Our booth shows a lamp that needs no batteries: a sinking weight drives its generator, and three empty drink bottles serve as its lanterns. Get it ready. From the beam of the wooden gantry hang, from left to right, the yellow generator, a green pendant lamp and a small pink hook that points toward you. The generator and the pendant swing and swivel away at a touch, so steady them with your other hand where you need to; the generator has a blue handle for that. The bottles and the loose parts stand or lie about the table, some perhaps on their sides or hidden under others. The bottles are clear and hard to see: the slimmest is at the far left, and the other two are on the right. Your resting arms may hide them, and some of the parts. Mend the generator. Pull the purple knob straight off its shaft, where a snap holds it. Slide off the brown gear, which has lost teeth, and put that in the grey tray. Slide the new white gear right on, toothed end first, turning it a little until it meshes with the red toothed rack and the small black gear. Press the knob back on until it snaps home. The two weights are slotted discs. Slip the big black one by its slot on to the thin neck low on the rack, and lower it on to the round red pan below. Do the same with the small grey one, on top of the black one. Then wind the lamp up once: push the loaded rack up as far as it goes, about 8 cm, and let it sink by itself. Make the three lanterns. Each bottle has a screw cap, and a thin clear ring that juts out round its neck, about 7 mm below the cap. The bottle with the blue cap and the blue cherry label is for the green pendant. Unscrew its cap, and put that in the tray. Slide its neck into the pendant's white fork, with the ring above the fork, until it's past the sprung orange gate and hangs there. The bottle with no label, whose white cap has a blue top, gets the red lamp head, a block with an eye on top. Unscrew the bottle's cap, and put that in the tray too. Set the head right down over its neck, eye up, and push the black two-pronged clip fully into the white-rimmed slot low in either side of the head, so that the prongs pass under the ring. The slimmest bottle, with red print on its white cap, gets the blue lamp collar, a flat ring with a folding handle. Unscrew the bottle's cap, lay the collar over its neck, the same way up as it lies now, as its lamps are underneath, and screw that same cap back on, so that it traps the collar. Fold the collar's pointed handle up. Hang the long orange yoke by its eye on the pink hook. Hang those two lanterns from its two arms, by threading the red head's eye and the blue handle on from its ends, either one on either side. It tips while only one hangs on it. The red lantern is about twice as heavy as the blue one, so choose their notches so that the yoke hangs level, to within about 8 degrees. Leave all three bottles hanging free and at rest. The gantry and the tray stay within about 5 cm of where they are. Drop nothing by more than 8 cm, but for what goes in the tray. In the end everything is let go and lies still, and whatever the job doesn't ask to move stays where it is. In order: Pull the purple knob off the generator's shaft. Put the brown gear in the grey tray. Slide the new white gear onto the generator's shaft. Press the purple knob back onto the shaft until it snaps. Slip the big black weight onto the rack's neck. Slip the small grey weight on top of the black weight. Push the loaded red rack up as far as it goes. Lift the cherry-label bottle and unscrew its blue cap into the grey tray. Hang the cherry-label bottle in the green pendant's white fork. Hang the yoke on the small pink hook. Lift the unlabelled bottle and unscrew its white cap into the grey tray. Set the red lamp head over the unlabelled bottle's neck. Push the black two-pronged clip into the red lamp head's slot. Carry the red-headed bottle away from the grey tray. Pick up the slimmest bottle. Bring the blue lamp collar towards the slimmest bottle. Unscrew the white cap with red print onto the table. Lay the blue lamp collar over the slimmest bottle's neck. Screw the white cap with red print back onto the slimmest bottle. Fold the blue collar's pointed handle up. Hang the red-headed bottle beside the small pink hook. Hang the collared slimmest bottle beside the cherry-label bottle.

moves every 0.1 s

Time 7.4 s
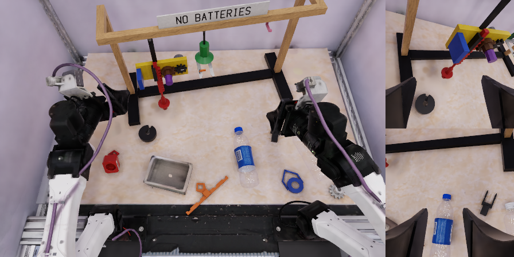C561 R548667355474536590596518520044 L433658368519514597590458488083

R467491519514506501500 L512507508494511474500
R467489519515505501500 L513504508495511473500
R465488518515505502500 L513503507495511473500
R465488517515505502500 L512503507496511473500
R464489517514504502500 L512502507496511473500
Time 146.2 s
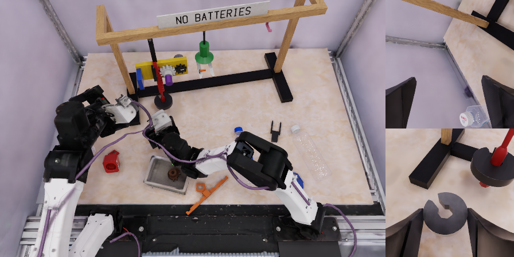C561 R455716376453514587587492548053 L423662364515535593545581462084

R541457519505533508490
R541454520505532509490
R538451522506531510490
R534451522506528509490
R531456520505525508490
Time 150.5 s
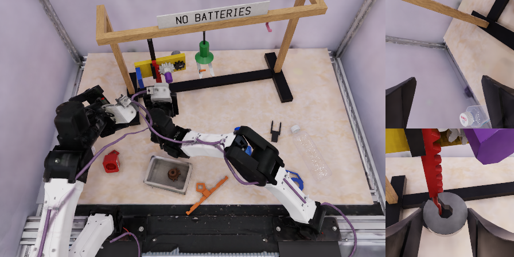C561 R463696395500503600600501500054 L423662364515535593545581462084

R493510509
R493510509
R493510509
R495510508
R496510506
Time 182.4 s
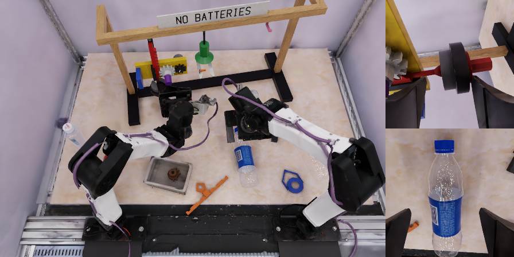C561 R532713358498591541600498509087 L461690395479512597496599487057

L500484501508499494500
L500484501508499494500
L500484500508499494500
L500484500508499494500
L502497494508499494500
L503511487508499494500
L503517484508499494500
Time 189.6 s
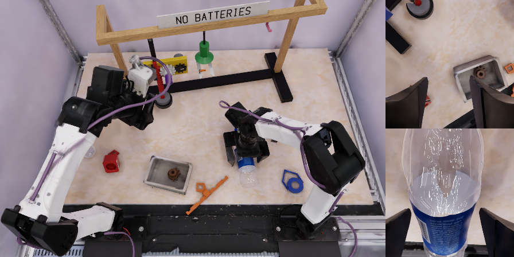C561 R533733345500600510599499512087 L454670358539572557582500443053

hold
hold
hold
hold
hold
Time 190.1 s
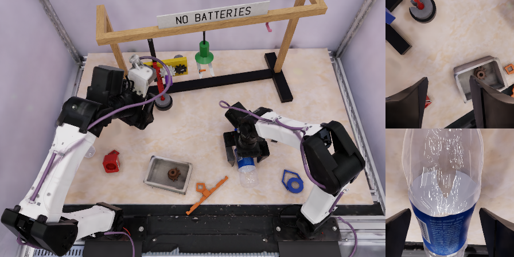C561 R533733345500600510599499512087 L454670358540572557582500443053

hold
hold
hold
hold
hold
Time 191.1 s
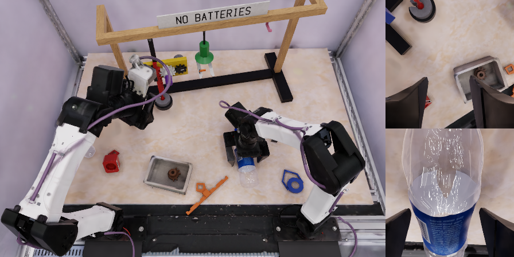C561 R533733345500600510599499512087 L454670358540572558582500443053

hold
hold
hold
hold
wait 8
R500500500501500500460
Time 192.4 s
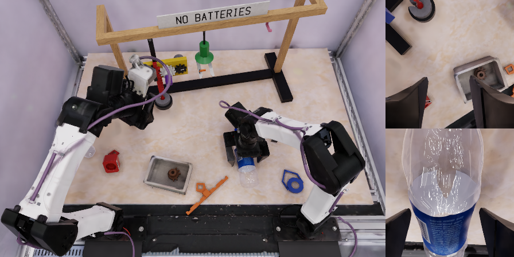C561 R533733345500600510599499512082 L454670358540572558582500443053

R500500500501500500460
R500500500500500500460
R500500500500500500460
R499500501500500500460
R499500501500500500460
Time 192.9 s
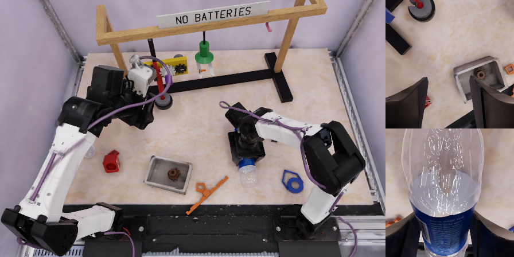C561 R533733344500600510599499512056 L454670358540572558582500443053

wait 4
R499485501 L505500497500503502506
R499470500 L510501494500505503500
R498462502 L512501493500506504500
R494453504507496502490 L515503490499508506500
R492451504511493503490 L514503490499509508514
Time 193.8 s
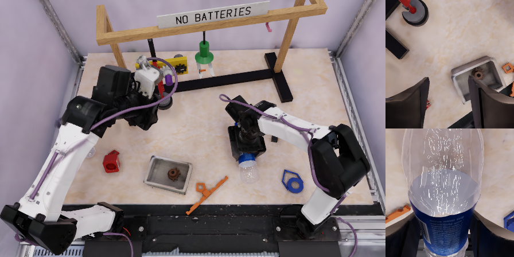C561 R532724346499599513599499512056 L458669357542572556579502438051

R494462501510493502490 L510504491498507507500
R490468503513489503490 L510506488497507508496
R487475506515487504490 L510507486497508509487
R484478508519483504490 L514506484497510510489
R481479510522482506490 L515506484497511510500
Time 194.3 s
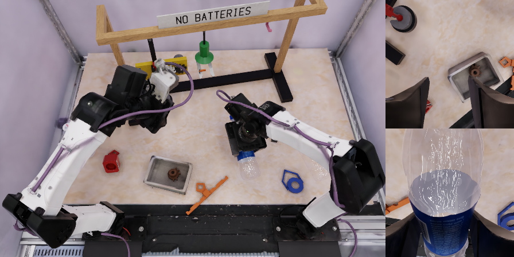C561 R529714346494597525598501521056 L465669355543574551572506431049

R481482512523481506490 L514507484497510511500
R480484513523482506490 L513507484497510511500
R478486516524482506490 L513507483497511511500
R477486516525482506490 L513507484497511511500
R476486517526481507490 L512507484497511512500
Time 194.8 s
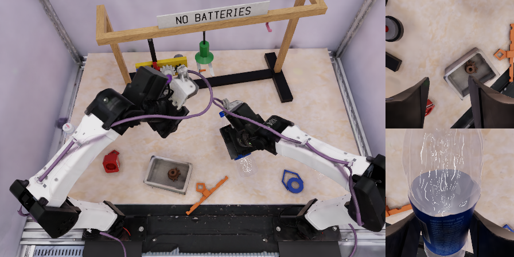C561 R524709347481588544591500540056 L473669351543578545561511421049

R475485518526481508490 L513507483498511512500
R474484519527481508490 L512507483498511512500
R472484519527482508490 L511507483498511512500
R471484518528481509490 L511506484498510512500
R470483518528481509490 L511507484497510512500
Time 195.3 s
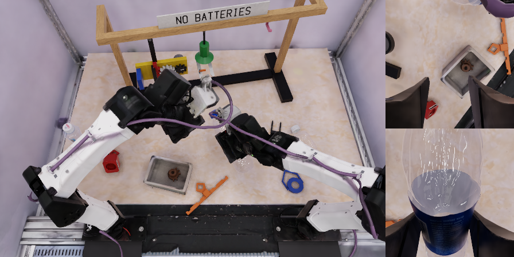C561 R519709350464572559581492559056 L483670345542583537546516413049

R470482518529481510490 L504507487497507510500
R468480517529481511490 L497507491498504508500
R467480516529480512490 L491505494498502506500
R466479514529479512490 L490504495499501505500
R465479514530479513490 L491503494499501505500
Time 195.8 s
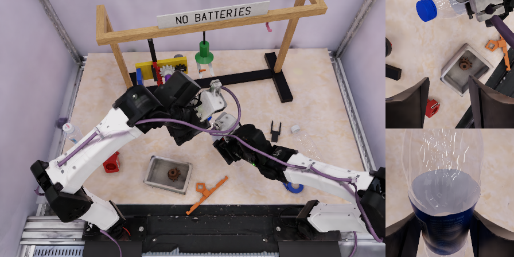C561 R514710353449554567570480569056 L485671344540585534541517410049

R465479513530478513490 L492503495499501504500
R465482513530478513490 L493503495499501504500
R466484512530478512490 L496502496
R469483511529480513490 L497501497
R473480511528482513490
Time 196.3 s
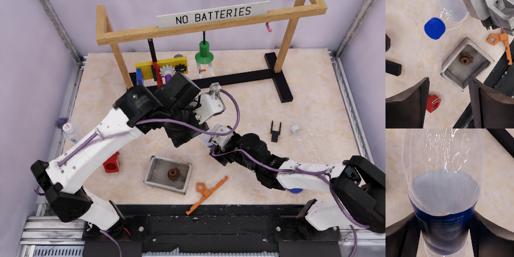C561 R506715356431535564555468577056 L483671343537587533540517410049

R476476509526484513490
R480473507521487511490
R483473505520488510490
R485477504519489510490
R486485503518489509490
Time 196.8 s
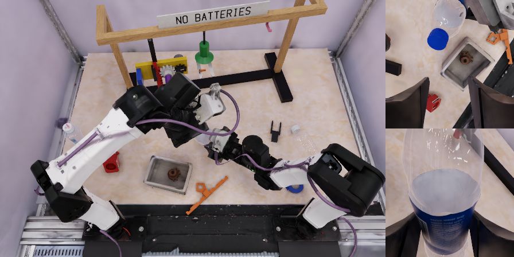C561 R501713359422519560549459577056 L483672343536587533540518410049

R487490501517488507490
R489485500516490507490
R491479500514492507490
R493479499512494506490
R495483499509495505490
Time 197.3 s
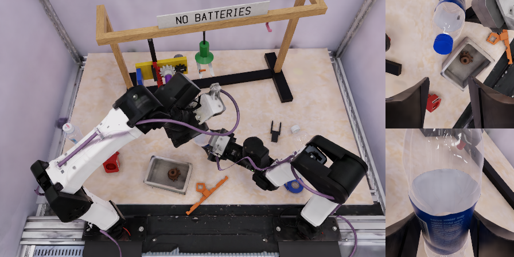C561 R498713359418512556546455577056 L483672343536587533540518410049

R497487499508496504490
R498490499507497503490
R498492499506497502490
R498493499504498502490
R499493500503499502490
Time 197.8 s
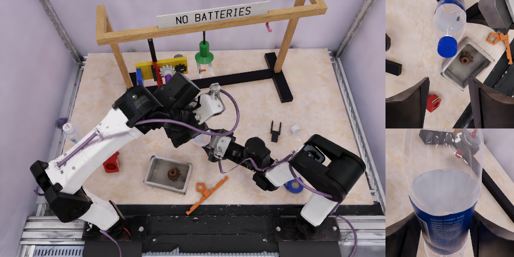C561 R497710359416507554544451575056 L483671343537587533540518410049

R500496501
hold
R501502500
R500503500
R500503500
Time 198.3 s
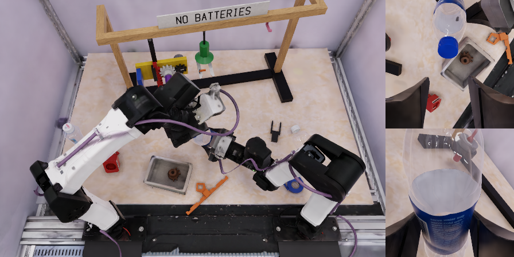C561 R497709359416505553545451575056 L482671343537587533540518410049

R500503500
hold
hold
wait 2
L503510505
L505518507501500499500
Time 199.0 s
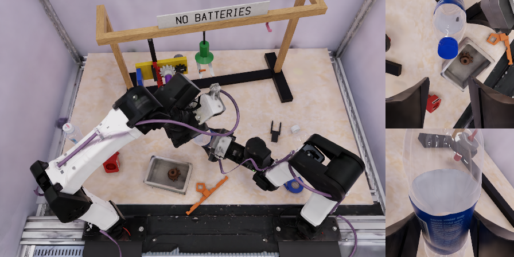C561 R497710359416505553544451575056 L483673343536587533540518410049

L505523509
L506519511
L508511512503499497500
L508507511503500497500
L506505510503500498500
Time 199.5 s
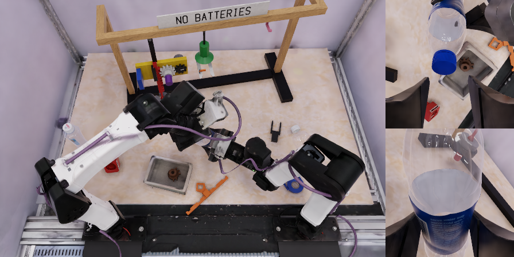C561 R497710359416505553544451575056 L485681344536587533539518410049

L504505508
L504505508
L503507508
L503507508
L503508507
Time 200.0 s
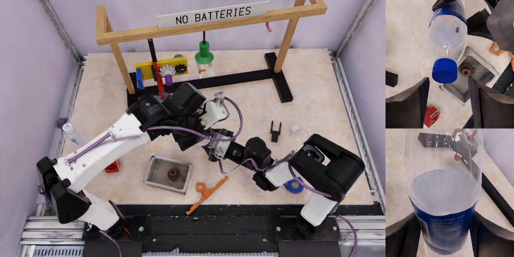C561 R497710359416505554544451575056 L486683346538586534539518410049

L502506506
L501504506
L500503505
L500503505
L499504505
L499504504
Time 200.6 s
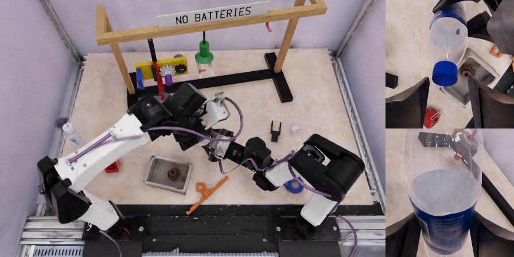C561 R497710359416506554544451575056 L487683346538586535539519410049

L499504504
L499504503
L500504502
L500503501
hold
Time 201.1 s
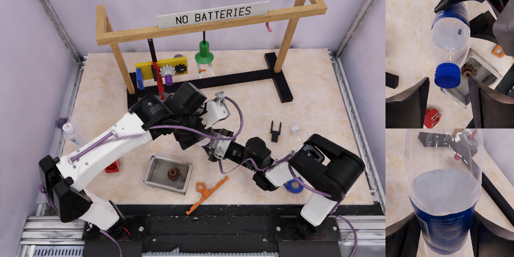C561 R497710359416506554544451575056 L487684347537586534539519410049

hold
hold
hold
L500499500500499500460
L500499500500499500460
L500499500500499500463
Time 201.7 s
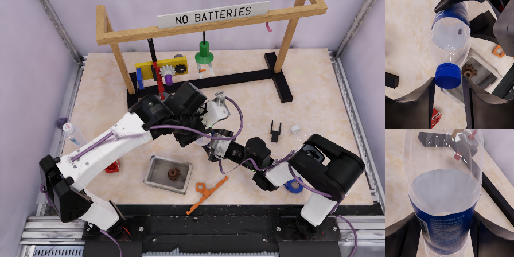C561 R497710359416506554544451575056 L487684347537586534539519410033

L500500500499500500468
L500499499499500499468
L500499499499500499468
L500499500
hold
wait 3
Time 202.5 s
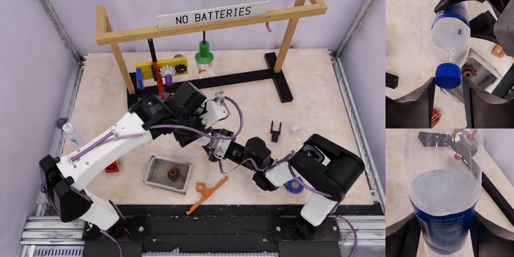C561 R497710359416506554544451575056 L487684347537586534539518410033

hold
L500499500492480492490
L500499500483461484490
L500498500475443477490
L500498499470434473490
L501497499469430471490
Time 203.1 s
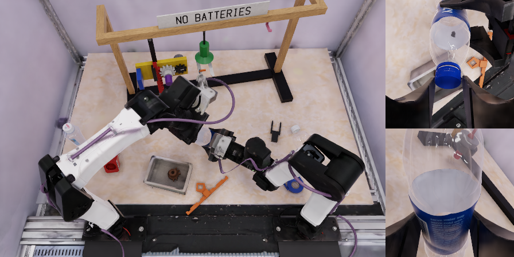C561 R498710359416506554545451575056 L487684347538586533578489438033

L501497498468428471490
L500497498468427471490
R499499499 L499497497468426470490
R499498499 L499495497468426470490
R499497499 L499495498468425470490
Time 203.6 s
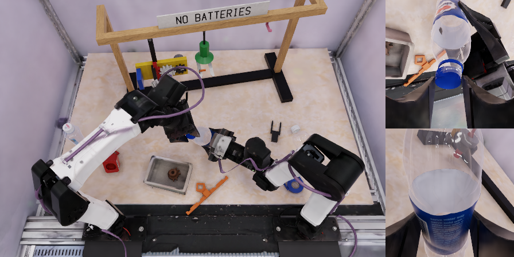C561 R498711359416506554545452575056 L487684346539587532584453526033

R499497499 L499496499477445478490
R499497499 L499498501486464486490
R499497500 L500499502493481493490
R500497500 L499499502497490496490
R500497500 L499500501500494498490
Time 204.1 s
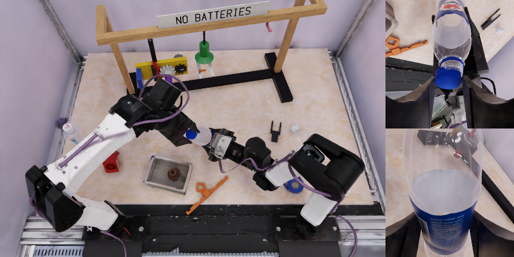C561 R498711359416506554545452575056 L488683346538587532561450561033

R500497500 L498500501501496498490
R500498500
R500498500
R500498500
R500498500
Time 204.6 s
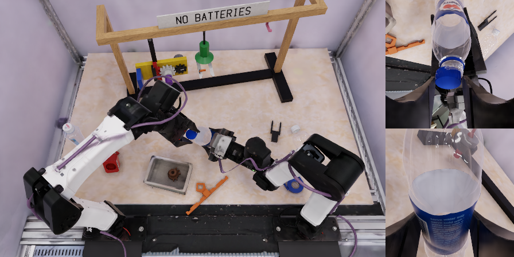C561 R498710359416506554545452575056 L488683346539586533558449563033

R500498500
R500498500
R500498500
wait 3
L498498499
L496496498
L495493497
L495491496
L494490495
L494489495
L494490495
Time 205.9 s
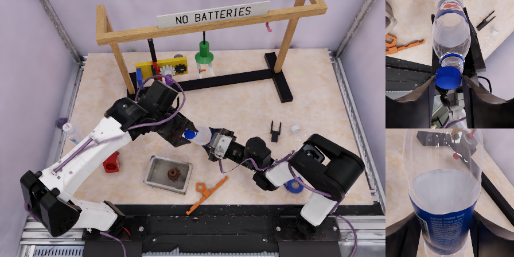C561 R498710360416506554545451575056 L486682346539585535558448563033

L496491496
L499493496
L501493496
L502493495498503499490
L502493495498503499490
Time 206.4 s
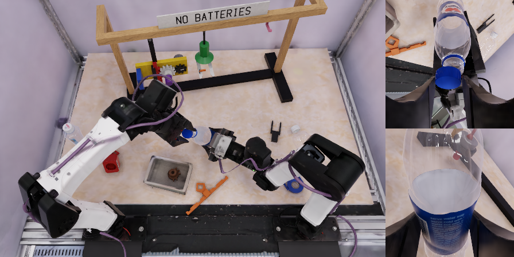C561 R498710359416505554545451575056 L485681346537586536558448563033

L502494496498503499490
R501503501 L503499495497502500490
R501504501 L503502495497502500490
R501504501 L503503496497502500490
R501504501 L503503498
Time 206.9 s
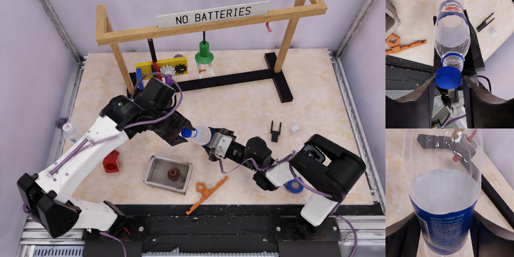C561 R497709359416504554545451575056 L484679345537586535559449563033

R501504501 L503502499
R501504501 L503501500
R501504501
R501504501
R500504500
R500504500
R500504500
R501504500
R500503500
R500503500
R500503500
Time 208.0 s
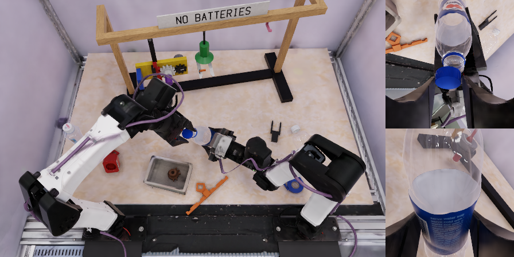C561 R497709359416505554545451575056 L485680345538586533559450563033

R500503501
R500502500
hold
hold
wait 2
R501495505497497503490 L490498494502503503490
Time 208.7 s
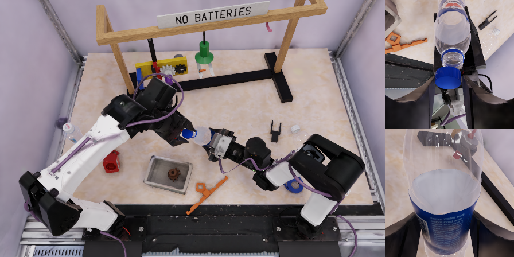C561 R498710359416506554545451575056 L485680345538586533559450563033

R502492510494495506490 L481497487503506507490
R502489514491493508490 L475510483504510512490
R500484516490492510490 L470523480505513516490
R495484511492491509490 L472526483504511515490
R495486508492490509490 L471538483504512518490
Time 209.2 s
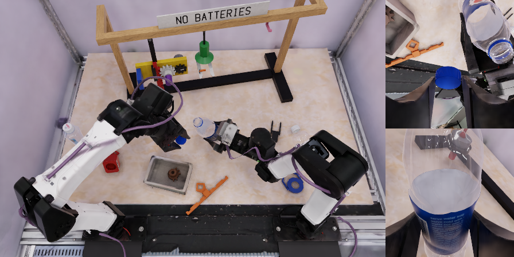C561 R500708365414504551546462580056 L479684341532589533571454553033

R496488508491489509490 L472541486504513519490
R496489507492491508490 L476536487504511517490
R497487509492491508490 L477535488506513517490
R496486508492490509490 L477535490508514516490
R497487509493491508490 L478531491507512514490
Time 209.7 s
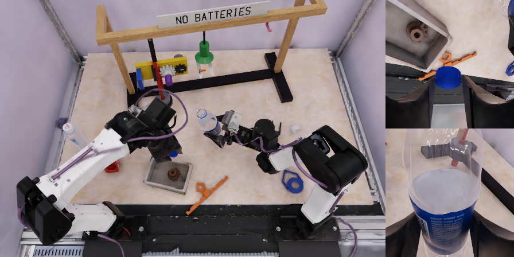C561 R500706368411501545543474586056 L472698337520593532586468541033

R499488510492491508490 L476533491507512516490
R498486509492490509490 L477534492508513516490
R498484508494491508490 L479531492507512515490
R499484510494491509490 L477533491507512516490
R499483508495491509490 L478529494507511515490
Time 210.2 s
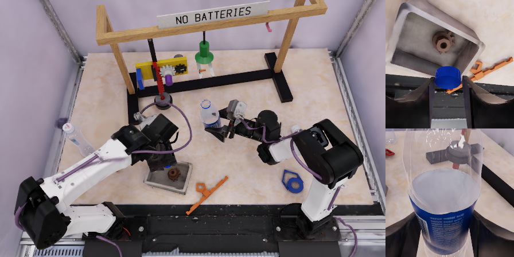C561 R501705372408499539539487591056 L466709333510593534595481526033

R499483509495492509490 L478530494507511514490
R499484507497494507490 L481521495506508511490
R499484505498494506490 L484517497506507510490
R499485505499494505490 L486514498506506509490
R500486506499495505490 L485516496505506509490
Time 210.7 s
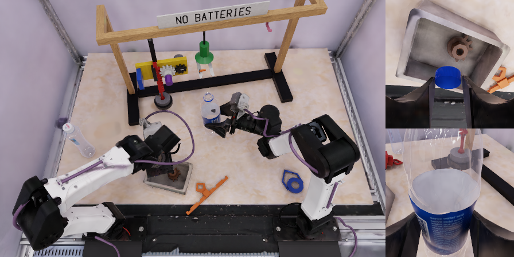C561 R501703374406495534535496594056 L462717332504592538598490515033

R501488506500496504490 L484516495504505509490
R500488505500496504490 L485514496503504508490
R500488506501496504490 L487512497503503507490
R500488507501497504490 L487512497503503507490
R501489506501497504490 L486512496503503507490
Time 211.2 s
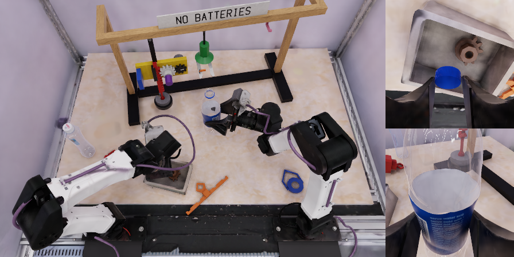C561 R501702376406493532532500595056 L460721331501592540599495510033

R501489505501497503490 L486512495503503507490
R501489505501497503490 L487509496502502506490
R501490505502498502490 L489506497502502505490
R501491504502498502490 L490504498502501504490
R501492504502499502490 L490504497502500504490
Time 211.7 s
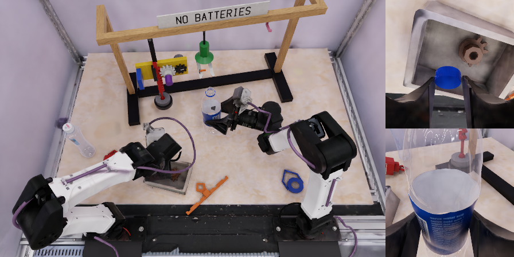C561 R501701376405492531531501595056 L460722331500591540600497508033

R500492504503499501490 L490504497502500504490
R501493504 L490504496501500504490
R500495502 L491503497501500503490
R500498501 L494502498
L496501498
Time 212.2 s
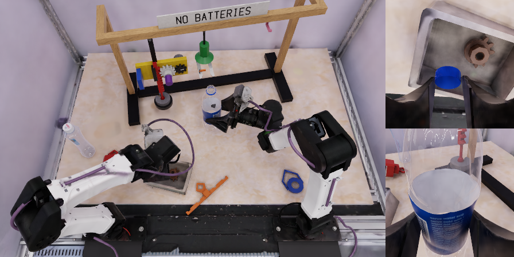C561 R501699377405491530530500595056 L458723330498591542600499508033

L497501498
hold
hold
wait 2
L499500499499500501515
L499500499499500501515
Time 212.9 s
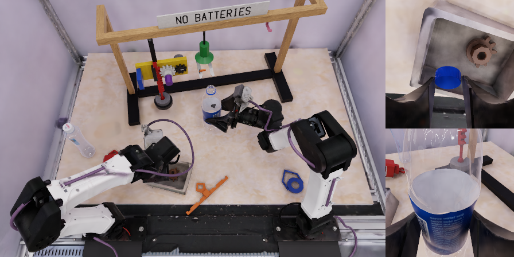C561 R501699377405491530530500595056 L457723330497591542600500508033

L500500499499500500514
hold
hold
hold
hold
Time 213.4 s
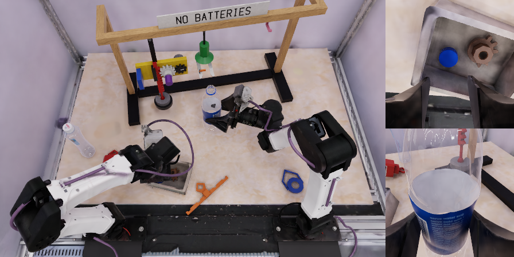C561 R501699377405491530530499595056 L457723330497591542600500508047

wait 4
R499499508 L503485504503502501509
R497499518 L506471508505504503509
R497500522 L507464511507505503507
R497505527 L510463519512509506500
R498509529495500499490 L508471522515511511500
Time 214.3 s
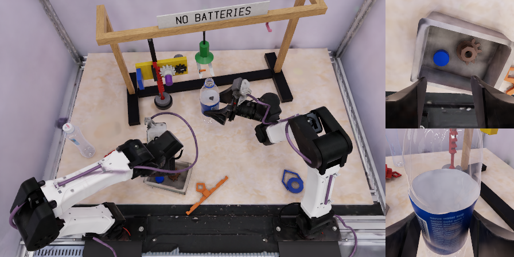C561 R500696384405488529530496595056 L461714333499588548600501501056

R498509522495500499490 L509475526518513514500
R500509512495500499490 L511475530520514515500
R501510502494500499490 L513473534522514514500
R501507499495500499490 L516470537524515512500
R501507499495500500490 L519468539525515511500
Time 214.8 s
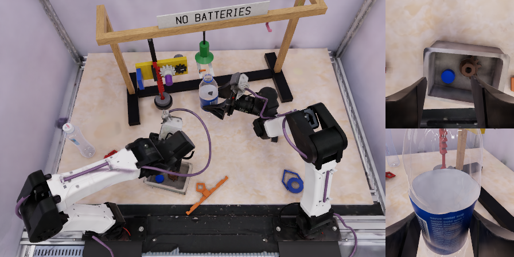C561 R499697388405489529530496595056 L464707340496577564597519483056

R501507499495500500490 L520467540526515511500
R501506500496500500490 L522465540526515511500
R501506500496500500490 L523464540526515510500
R501505500 L524463539526515510500
R501503500 L524462538526515509500
